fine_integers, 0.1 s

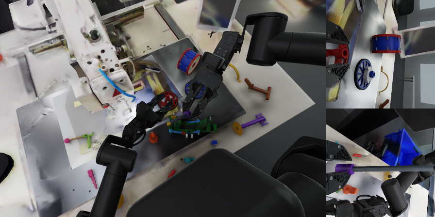R 290 -161 208, -38 69 -62, 90 43 -7, 20. L 441 -169 38, 39 -88 -26, -92 -40 0, 38. Camera 137 14 757, 35 -19 -92, -47 -88 0
29045,-16095,20771,-12488,-19154,-5225,2005,44108,-16893,3813,17391,-11315,13252,3803

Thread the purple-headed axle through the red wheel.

29041,-16078,20781,-12490,-19151,-5205,0,44329,-17272,3719,17394,-11350,13283,3762
